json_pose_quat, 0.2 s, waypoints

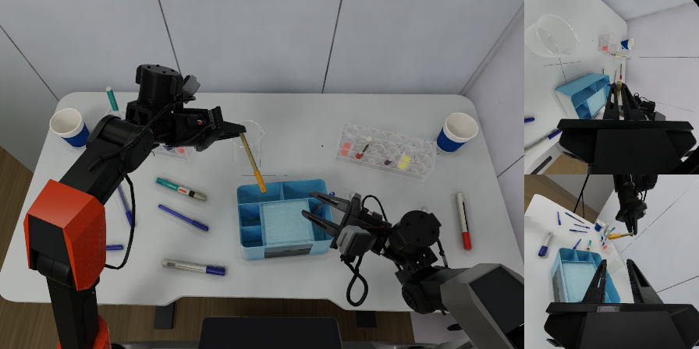R 272 -88 208, 46 89 -1, 69 -35 64, 32. L 405 49 242, 32 -80 -50, -3 -54 84, 7. Camera 5 -5 853, 45 1 -89, 1 -100 -1
{"right": {"position": [0.272, -0.088, 0.208], "rotation": [0.141, -0.448, -0.554, -0.688], "gripper": 0.032}, "left": {"position": [0.405, 0.049, 0.242], "rotation": [0.475, 0.864, 0.067, 0.151], "gripper": 0.007}}

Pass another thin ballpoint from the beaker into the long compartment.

{"right": {"position": [0.261, -0.063, 0.223], "rotation": [0.091, -0.311, -0.626, -0.709]}, "left": {"position": [0.375, 0.044, 0.227], "rotation": [0.519, 0.847, 0.114, 0.014], "gripper": 0.000}}
